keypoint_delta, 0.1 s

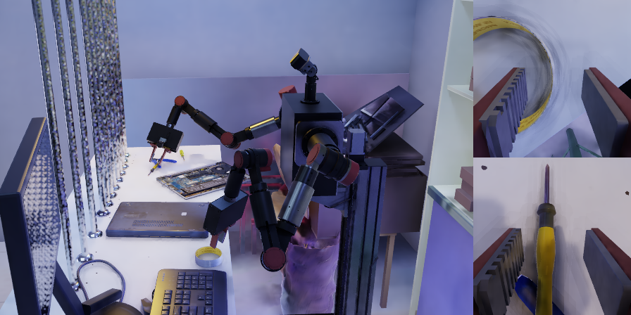R -354 762 2049, -34 78 -53, -94 -28 20, 34. L -58 754 1332, -24 96 16, 57 0 82, 32. Base. Head -14 49. Camera 803, 0 34 94, 100 0 0

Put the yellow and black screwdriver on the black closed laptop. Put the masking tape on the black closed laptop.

R498505498495499501504501499 L500510501497501496502501503 B500500500
